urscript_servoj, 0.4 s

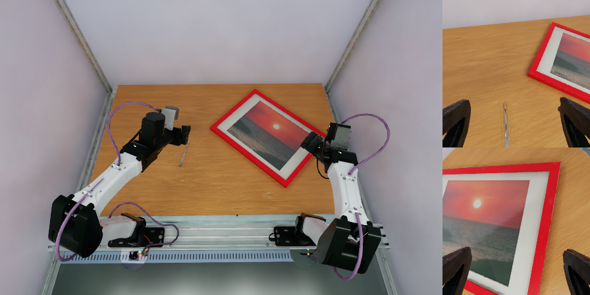R joints -14 62 47 -35 -5 26, 297 -364 165, 64 -8 -76, -49 -80 -33, 81. L joints -23 71 51 -11 0 -9, 359 154 209, 79 -33 -52, -31 -94 12, 79. Camera -174 2 948, 51 -1 -86, -1 -100 1
servoj([-0.2425, 1.0747, 0.8270, -0.6195, -0.0807, 0.4540]) # right
rq_move(22) # right
servoj([-0.3957, 1.2334, 0.8826, -0.2000, -0.0002, -0.1537]) # left
rq_move(28) # left

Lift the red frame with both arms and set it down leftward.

servoj([-0.2206, 1.2126, 0.9099, -0.5665, 0.0136, 0.4567]) # right
rq_move(25) # right
servoj([-0.4393, 1.4745, 1.0534, -0.0922, 0.0187, -0.0831]) # left
rq_move(29) # left
